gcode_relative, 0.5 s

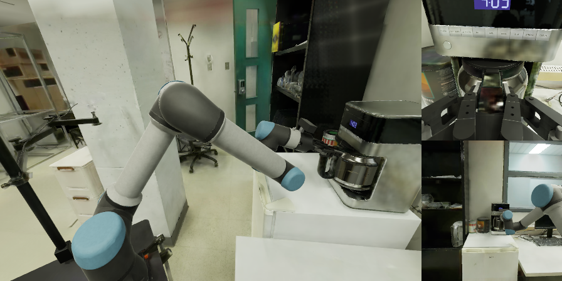R 804 -119 196, 77 -54 -33, -58 -82 0, 29. Camera 132 -419 527, 41 82 -39, 88 -47 -8

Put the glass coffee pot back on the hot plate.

G91 G1 X11.4 Y-9.5 Z-0.5 A0.0 B0.0 C0.0 S0.5
